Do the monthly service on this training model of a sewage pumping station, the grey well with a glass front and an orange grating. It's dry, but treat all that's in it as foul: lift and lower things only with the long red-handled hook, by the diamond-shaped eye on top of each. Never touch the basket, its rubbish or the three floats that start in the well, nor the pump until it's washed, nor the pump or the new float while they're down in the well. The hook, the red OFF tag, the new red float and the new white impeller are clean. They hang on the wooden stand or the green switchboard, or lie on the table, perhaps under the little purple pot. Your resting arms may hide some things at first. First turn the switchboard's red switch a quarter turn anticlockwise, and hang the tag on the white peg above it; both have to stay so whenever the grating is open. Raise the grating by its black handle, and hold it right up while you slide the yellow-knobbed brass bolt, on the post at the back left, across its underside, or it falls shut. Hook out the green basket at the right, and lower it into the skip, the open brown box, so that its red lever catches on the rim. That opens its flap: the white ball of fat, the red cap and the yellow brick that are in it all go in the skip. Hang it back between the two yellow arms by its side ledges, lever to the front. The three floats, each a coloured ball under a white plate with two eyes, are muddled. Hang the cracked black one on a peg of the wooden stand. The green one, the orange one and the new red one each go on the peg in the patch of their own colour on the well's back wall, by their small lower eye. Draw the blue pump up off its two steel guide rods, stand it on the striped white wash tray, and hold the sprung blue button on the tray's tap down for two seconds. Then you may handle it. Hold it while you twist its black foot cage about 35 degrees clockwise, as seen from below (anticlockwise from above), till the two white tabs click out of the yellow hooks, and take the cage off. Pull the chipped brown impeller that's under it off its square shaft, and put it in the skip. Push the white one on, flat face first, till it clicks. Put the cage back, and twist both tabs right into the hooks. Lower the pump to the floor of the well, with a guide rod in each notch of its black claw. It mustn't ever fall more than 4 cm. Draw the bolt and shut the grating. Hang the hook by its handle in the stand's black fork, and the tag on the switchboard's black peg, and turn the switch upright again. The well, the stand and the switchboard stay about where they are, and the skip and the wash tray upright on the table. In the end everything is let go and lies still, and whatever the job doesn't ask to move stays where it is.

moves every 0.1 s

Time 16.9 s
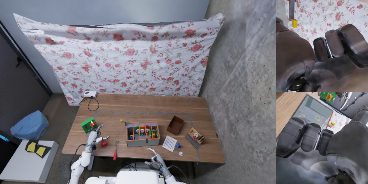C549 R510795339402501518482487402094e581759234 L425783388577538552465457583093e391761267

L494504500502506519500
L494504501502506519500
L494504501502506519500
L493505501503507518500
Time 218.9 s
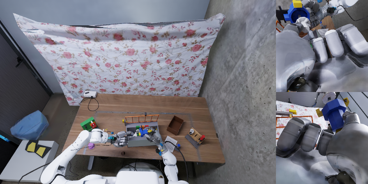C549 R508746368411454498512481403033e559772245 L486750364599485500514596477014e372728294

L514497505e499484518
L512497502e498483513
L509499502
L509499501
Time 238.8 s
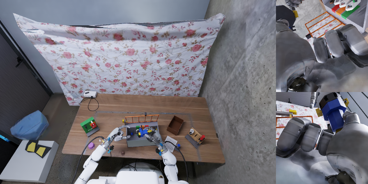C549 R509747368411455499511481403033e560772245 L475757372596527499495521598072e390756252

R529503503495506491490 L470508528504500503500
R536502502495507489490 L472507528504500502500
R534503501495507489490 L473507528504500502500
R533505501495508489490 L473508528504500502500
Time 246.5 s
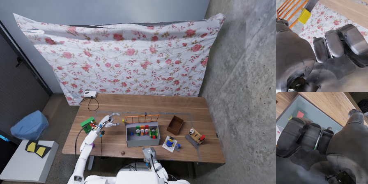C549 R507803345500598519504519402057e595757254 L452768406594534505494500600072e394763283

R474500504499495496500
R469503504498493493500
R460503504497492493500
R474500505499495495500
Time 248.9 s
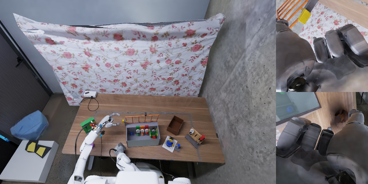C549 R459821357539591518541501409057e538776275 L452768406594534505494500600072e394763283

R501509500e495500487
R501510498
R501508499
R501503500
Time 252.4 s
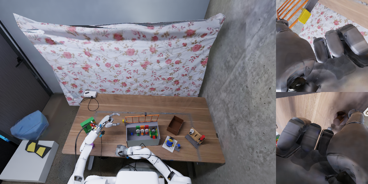C549 R459824357515591539593501464057e560773293 L452768406594534505494500600072e394763283

R501502499
hold
hold
hold
R500500500500500500460
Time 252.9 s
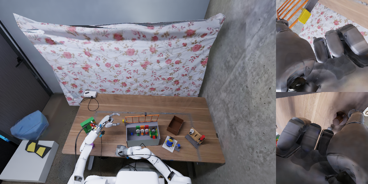C549 R459824356515591539593500464046e560773293 L452768406594534505494500600072e394763283

R500500500500500500460
R500500500500500500466
R500500500500500500485
R500500500500500500489
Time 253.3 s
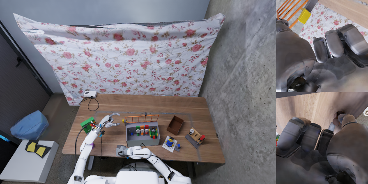C549 R459824356515591539593500464014e560773293 L452768406594534505494500600072e394763283

R500500500500500500489
R500500500500500500489
R500485500
R500469500
R502450501500505500490
R506441503500509499490
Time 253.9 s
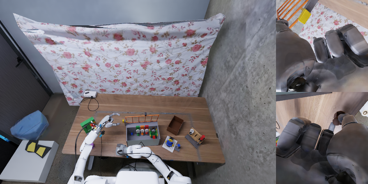C549 R461812355519591537592497460014e558773295 L452768406594534505494500600072e394763283

R511438502500512500490
R515439502499513500490
R523442504499515500490e544464567
R528444508500517500490e576419613
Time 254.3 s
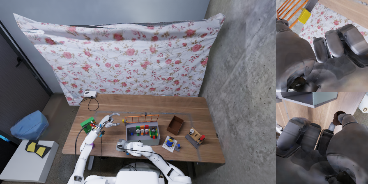C549 R466791355524592530583496445014e561768303 L452768406594534505494500600072e394763283

R546450514501519496490e583385620
R559452516500522495490e569369601
R564462520500522495490e556385567
R564470522501521496490e545407538
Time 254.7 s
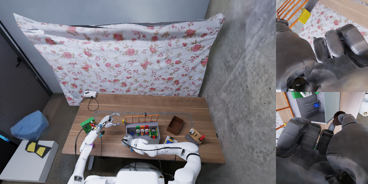C549 R482778358532592521568493427014e582738330 L452768406594534505494500600072e394763283

R554476521502518497490e534434515
R529486511501509498490
R524492509500507499490
R530495511500510500490
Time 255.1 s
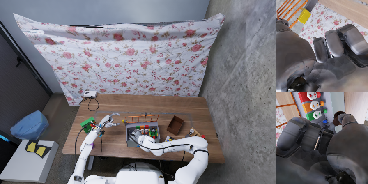C549 R496773363537591516556492417014e592722332 L452768406594534505494500600072e394763283

R535494515500512500490e522476492
R523495510500508500490e514474497
R524496512501508499490
R529500513501509499490
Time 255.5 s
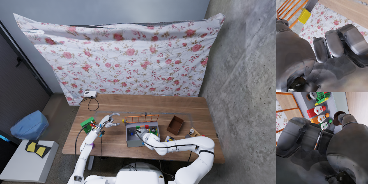C549 R507772367540591511544491411014e598715329 L452768406594534505494500600072e394763283

R535501515500511500490
R523500510500508500490e513482491
R523502511500508500490e511481492
R528503514501509500490
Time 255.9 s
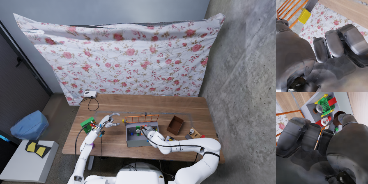C549 R518774371540591506533491406014e604711324 L452768406594534505494500600072e394763283

R535505517501511500490
R524503511500508500490
R523505511500508500490e508491492
R527507514500509500490e508491491
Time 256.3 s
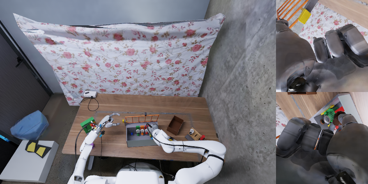C549 R529776376541591501521492403014e608709319 L452768406594534505494500600072e394763283

R534508518500511500490
R523505513500508500490
R523505513501508500490
R526508515501509500490
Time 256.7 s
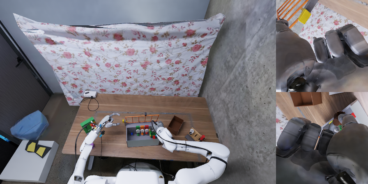C549 R538778381541591498511493401014e610708315 L452768406594534505494500600072e394763283

R532511518501511500490
R522508512500508500490e502495498
R522509513500508500490e501495500
R526508518501509499490
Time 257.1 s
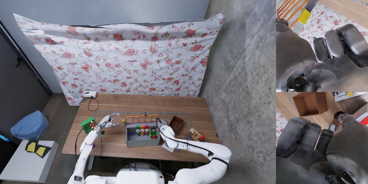C549 R549782387540591493497493400014e612707313 L452768406594534505494500600072e394763283

R531510520501511499490
R522507513501508500490
R521509513501508500490
R524510518501510500490
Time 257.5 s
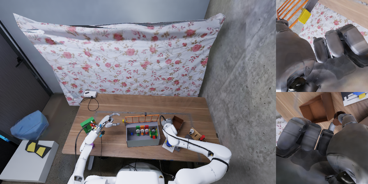C549 R560786393540591489485495401014e612708313 L452768406594534505494500600072e394763283

R529513521501512500490
R519508515501508500490
R518508515501508500490
R521510520501510500490
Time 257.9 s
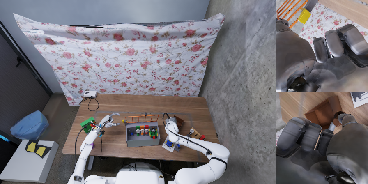C549 R569790399538591485472496404014e610710314 L452768406594534505494500600072e394763283

R527512523501512499490
R518508516501508499490
R517509517501508500490
R520511521502510500490
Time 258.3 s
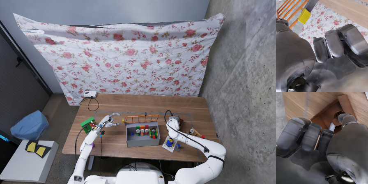C549 R578794406537591481460497408014e608712318 L452768406594534505494500600072e394763283

R525512525502512499490
R516509517501508499490
R513515515501507499490
R513523516501508500490
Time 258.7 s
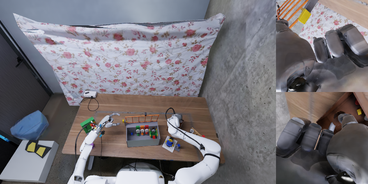C549 R586800413536591478449500414014e604716322 L452768406594534505494500600072e394763283

R513523514500508500490
R507523507500504500490
R501522503
R498523499e494519498
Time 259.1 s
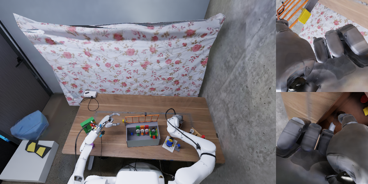C549 R589809416536591477445500416014e600721324 L452768406594534505494500600072e394763283

R497519499e495517498
R497513499
R498510500
R498508501
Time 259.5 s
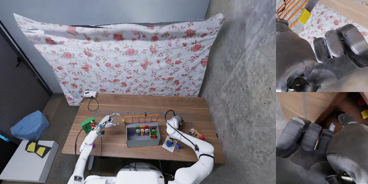C549 R589814416535591477445500417014e599725324 L452768406594534505494500600072e394763283

R498508500
R497508500
R497508501
R497508501
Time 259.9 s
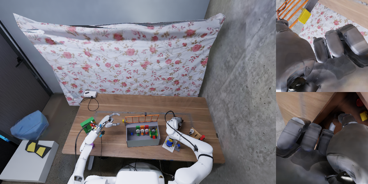C549 R589817416535591477445500417014e598727324 L452768406594534505494500600072e394763283

R498506500
R498502500
R498500501
R498499502
R498499501
R497500501
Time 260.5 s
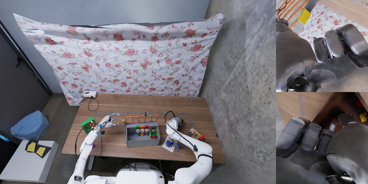C549 R589818415535591477445500417014e598728324 L452768406594534505494500600072e394763283

R498500501
hold
hold
hold
R500500500500500500529
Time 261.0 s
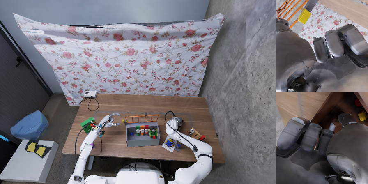C549 R588818416535591477445500417015e598728324 L452768406594534505494500600072e394763283

R500500500500500500529
R500500500500500500520
hold
hold
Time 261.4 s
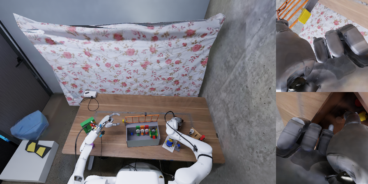C549 R588818416535591477445500417037e598727324 L452768406594534505494500600072e394763283

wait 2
R500480500
R500460500
R500449503505501501500
R500452503508502503500
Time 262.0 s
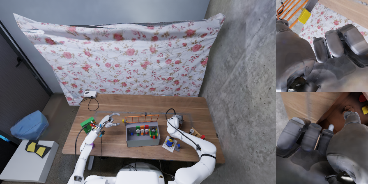C549 R588807416534591478444501417037e601722323 L452768406594534505494500600072e394763283

R499471495511504507500
R499484493514506509500
R501495486515506510500
R502498481515506510500e517523459
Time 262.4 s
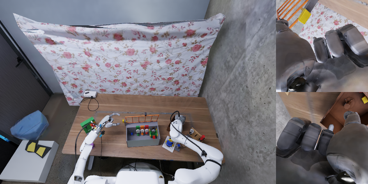C549 R588798414523597494438510422037e607723314 L452768406594534505494500600072e394763283

R506497477516506510500e516525453
R507498474516506510500
R511498471515507509500
R512497470515507509500
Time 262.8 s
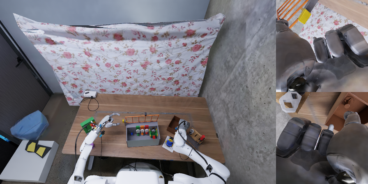C549 R590795405510598519429520433037e612733292 L452768406594534505494500600072e394763283

R515497467516507509500
R517497464516508509500
R520498459517509510500e490528418
R523499456517509510500e483526413
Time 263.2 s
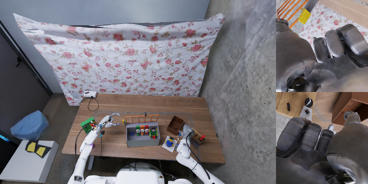C549 R594793396503592538422526443037e611741272 L452768406594534505494500600072e394763283

R519503467510507506500
R520505468507507505500
R517496472512506506500
R515500475509505505500
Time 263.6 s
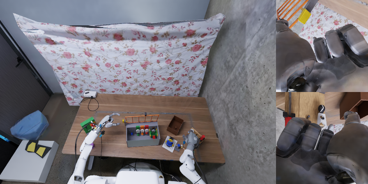C549 R601792383499584555414528456037e602747246 L452768406594534505494500600072e394763283

R516503473508506506500
R519497472512507507500
R517501475508506505500
R519503474508507505500
